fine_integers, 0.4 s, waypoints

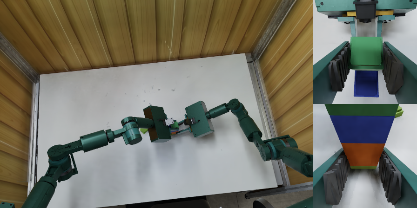R 408 -91 24, -13 82 -56, 99 16 0, 32. L 405 -67 101, 10 -64 -76, -99 -13 -1, 32. Camera 47 33 1385, 35 -2 -94, -11 -99 -2
40840,-9120,2438,-14833,-17323,-7829,3189,40536,-6700,10099,19448,-17105,7301,3209

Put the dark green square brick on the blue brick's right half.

40829,-9127,2431,-14930,-17205,-7759,0,40536,-6701,10100,19471,-17133,7254,5810
